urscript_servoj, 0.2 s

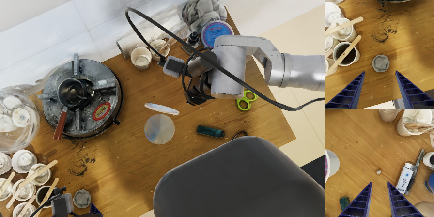R joints -37 -50 49 -113 -48 76 -73, 333 -155 50, 20 19 -96, 68 -74 0, 33. L joints 45 22 -4 -146 20 60 97, 175 247 64, 50 -12 -86, -25 -97 -1, 65. Camera 147 25 1113, 15 -8 -99, -44 -90 0
servoj([-0.6494, -0.8780, 0.8473, -1.9665, -0.8373, 1.3312, -1.2708]) # right
rq_move(174) # right
servoj([0.7933, 0.3842, -0.0758, -2.5440, 0.3429, 1.0434, 1.6930]) # left
rq_move(93) # left

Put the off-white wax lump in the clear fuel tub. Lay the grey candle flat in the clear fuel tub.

servoj([-0.6519, -0.8759, 0.8468, -1.9666, -0.8385, 1.3297, -1.2719]) # right
rq_move(176) # right
servoj([0.7960, 0.3877, -0.0817, -2.5399, 0.3437, 1.0539, 1.6925]) # left
rq_move(92) # left
